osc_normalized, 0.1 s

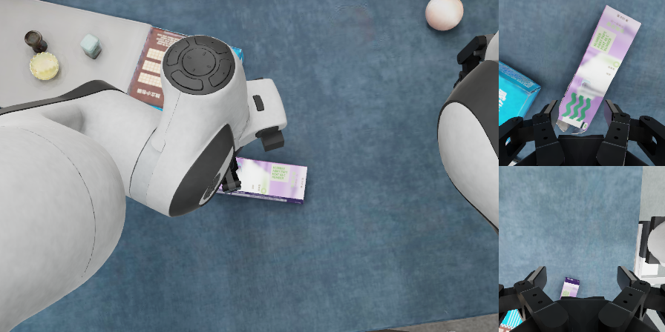R 317 -251 309, -3 -2 -100, -100 -2 3, 85. L 377 34 90, -1 -2 -100, -98 -18 2, 54. Camera 149 20 897, 26 -3 -97, -12 -99 0

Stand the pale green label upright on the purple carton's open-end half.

[0.000, 0.000, 0.000, 0.000, 0.000, 0.000, -1.00, -0.001, 0.000, 0.073, 0.001, 0.005, -0.002, -0.99]
